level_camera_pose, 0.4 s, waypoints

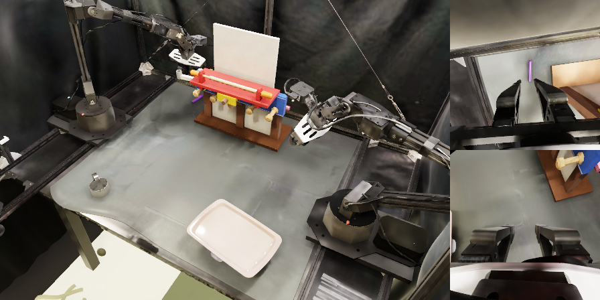R 197 641 746, -39 82 42, 71 -2 70, 29. L -129 751 1245, 18 95 24, 83 -2 -56, 24. Camera 855, 0 68 74, 100 0 0
R549660436461582542571498570029 L468688561518595524583498444024

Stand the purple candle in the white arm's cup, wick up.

L470700559516596521580500440025
